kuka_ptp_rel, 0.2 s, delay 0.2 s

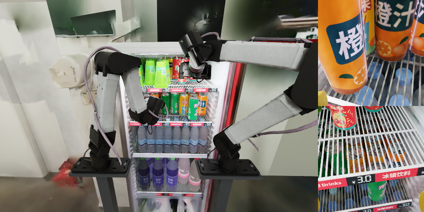R joints 43 53 56 -39 45 27, 270 -141 302, 90 -13 -41, -14 -99 0, 79. L joints -42 105 26 48 -55 -26, 345 105 68, 92 29 -28, 30 -96 -1, 74. Camera -413 -2 428, 92 3 -38, 3 -100 -1

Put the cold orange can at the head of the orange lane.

R: GRIP(80.2)
L: PTP_REL {A1 0.96, A2 -0.05, A3 0.61, A4 -1.61, A5 0.20, A6 -0.85}
L: GRIP(74.2)
